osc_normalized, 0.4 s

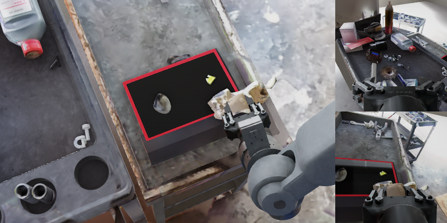R 393 -188 -93, 75 -6 -66, 11 -97 21, 39. L 291 455 174, 73 -33 -59, -38 -92 5, 102. Camera 79 25 865, 31 -6 -95, -18 -98 0

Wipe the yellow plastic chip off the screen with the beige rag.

[0.073, 0.026, -0.019, -0.031, 0.001, 0.007, 1.00, 0.000, 0.000, 0.000, 0.000, 0.000, 0.000, -1.00]
